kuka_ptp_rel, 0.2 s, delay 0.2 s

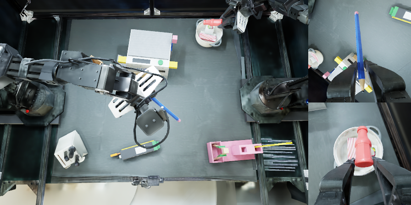R joints -80 -5 40 52 48 -98, 309 -288 117, 16 62 -77, 97 -26 0, 27. L joints -13 10 -25 9 84 42, -67 3 319, 6 -39 -92, -56 75 -35, 10. Camera -236 -4 906, 25 0 -97, -1 -100 0

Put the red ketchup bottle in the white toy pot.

R: GRIP(12.3)
L: PTP_REL {A1 -0.17, A2 1.26, A3 0.88, A4 0.55, A5 -1.79, A6 -0.18}
L: GRIP(0.0)
